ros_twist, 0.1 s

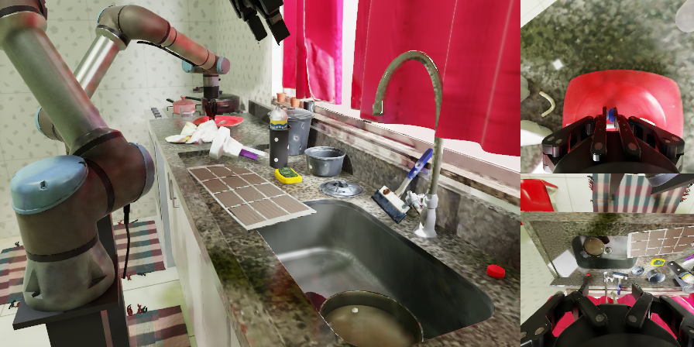R 374 -363 602, 50 0 -86, 0 100 0, 88. L 530 805 220, -3 -6 -100, 51 86 -7, 14. Camera 127 -974 602, 32 88 -34, 94 -34 0

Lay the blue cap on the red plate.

right_twist: {linear: {x: 0.000, y: 0.000, z: 0.000}, angular: {x: 0.00, y: 0.00, z: 0.00}}
right_gripper: {position: 0.088}
left_twist: {linear: {x: -0.003, y: -0.002, z: 0.007}, angular: {x: 0.00, y: 0.00, z: 0.00}}
left_gripper: {position: 0.000}
